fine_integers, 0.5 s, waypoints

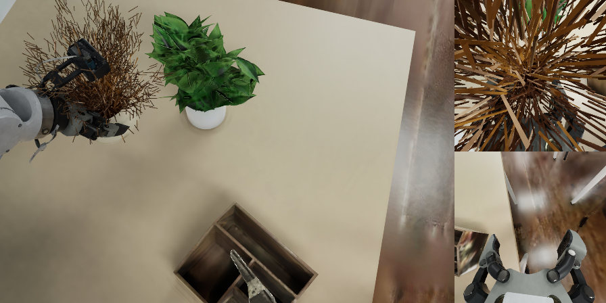R 462 -244 193, 81 13 -58, 14 -99 -3, 121. L 450 439 191, 67 -11 -74, -16 -99 0, 78. Camera 236 7 905, 36 27 -90, 60 -80 0
46233,-24363,19343,-27088,-1699,-14025,12060,45000,43924,19105,28685,-2386,11124,7840

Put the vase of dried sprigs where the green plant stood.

46232,-24363,19343,-27088,-1699,-14025,12060,46684,37092,19306,28580,-2844,10951,3792
